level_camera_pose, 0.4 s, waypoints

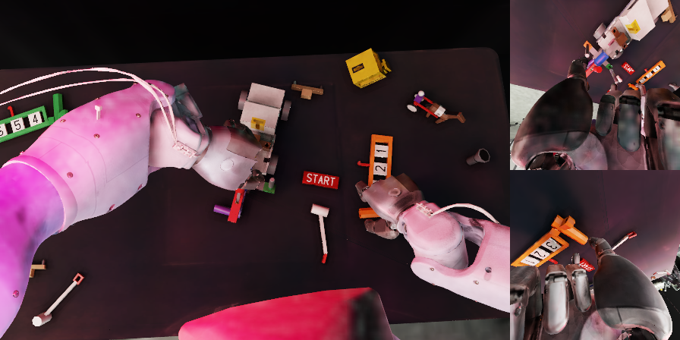R 231 899 105, 1 100 -3, 8 -3 -100, 36, tips -54 -66 200, -49 -111 200, -28 -75 101, -8 -76 93, 11 -84 84. L -39 751 173, 7 94 34, 97 2 -25, 72, tips -58 54 198, -57 140 198, -28 79 97, -7 80 91, 12 87 82. Camera 946, 0 98 20, 100 0 0
R558725276501600497508497400036t500500500i500500500m500500500r500500500l500500500 L490688293507594534597502475072t500500500i500500500m500500500r500500500l500500500

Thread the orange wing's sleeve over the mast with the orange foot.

R558732276501600497508497400038i500501500 L490688293507594534597502475075t500501500i500499500
